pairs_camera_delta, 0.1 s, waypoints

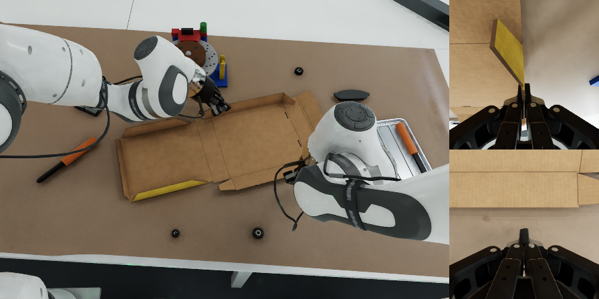R 202 87 863, -7 42 91, 96 -22 17, 0. L 5 -130 989, 53 28 80, -26 -85 46, 4. Camera 837, 4 -49 -87

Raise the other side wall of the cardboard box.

R: position x=-14 y=+4 z=+22 rotation rx=+1.5 ry=+0.4 rz=+0.3 | L: position x=-1 y=+0 z=-1 rotation rx=+0.1 ry=-0.3 rz=-0.1 grip=-4
